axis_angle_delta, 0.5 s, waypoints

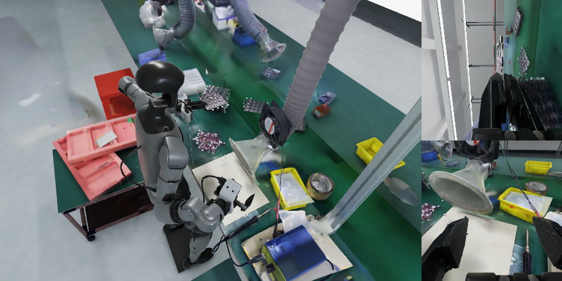R 171 -279 162, 89 39 -25, 39 -92 -3, 80. L 249 190 138, 95 -32 -1, -1 1 -100, 4. Camera -109 -632 892, 28 60 -74, 90 -43 0

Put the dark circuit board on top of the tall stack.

right position: 0.0 0.0 0.0; rotation: 0.51 -0.43 0.75 0.1
left position: 4.5 3.7 0.4; rotation: -0.01 0.01 1.00 17.2; gripper: 0.1
